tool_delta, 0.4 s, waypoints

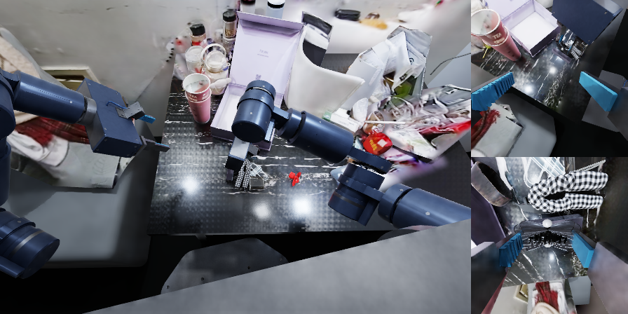R 7 638 345, -16 99 5, -28 1 -96, 53. L -187 457 316, 50 82 28, 50 0 -87, 91. Base. Head -12 62. Camera 705, 1 88 48, 100 -2 0

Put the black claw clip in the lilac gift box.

R494500468500500500494 L500500500 B500500500
